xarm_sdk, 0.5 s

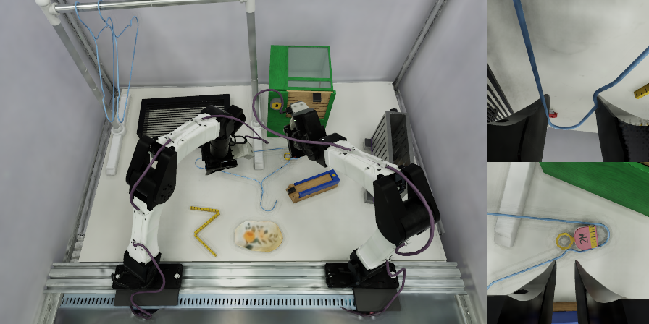R 382 -137 108, 66 22 -72, 30 -95 -1, 18. L 345 145 63, 4 14 -99, -97 -23 -7, 51. Camera -174 -13 980, 50 4 -87, 0 -100 -4
right.set_servo_cartesian([382.1, -136.7, 108.4, -178.8, -43.8, 16.7])
right.set_gripper_position(173)
left.set_servo_cartesian([345.0, 145.3, 62.8, -176.1, 7.2, -76.2])
left.set_gripper_position(493)

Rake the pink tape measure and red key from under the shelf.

right.set_servo_cartesian([379.4, -146.4, 98.7, -180.4, -43.0, 15.2])
right.set_gripper_position(169)
left.set_servo_cartesian([326.3, 157.6, 53.3, -181.3, 10.0, -78.0])
left.set_gripper_position(102)
